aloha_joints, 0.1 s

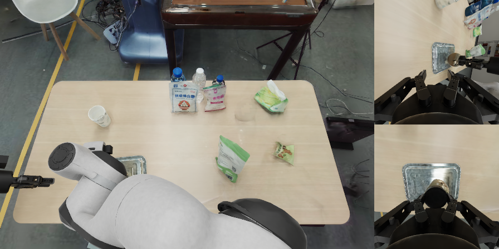R joints 38 27 19 -112 -13 136 13, 343 264 115, 0 0 -100, 12 -99 0, 59. L joints 120 39 -66 -130 2 113 -5, 315 500 124, 9 -72 -69, 9 -69 72, 60. Camera 235 -34 895, 40 2 -92, 3 -100 -1
[2.096, 0.678, -1.158, -2.273, 0.042, 1.970, -0.094, 0.70, 0.669, 0.473, 0.335, -1.947, -0.225, 2.378, 0.223, 0.69]

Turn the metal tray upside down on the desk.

[2.096, 0.678, -1.158, -2.273, 0.042, 1.970, -0.094, 0.71, 0.673, 0.501, 0.329, -1.927, -0.231, 2.392, 0.226, 0.29]
